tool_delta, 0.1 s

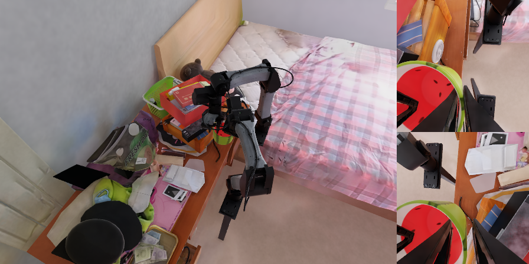R 74 920 690, -1 91 -42, -94 14 32, 33. L 167 916 678, 8 91 40, 94 7 -35, 9. Camera 1128, 0 80 59, 100 0 0

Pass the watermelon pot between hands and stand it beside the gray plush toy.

R497499501498500502499 L500500500500500500491
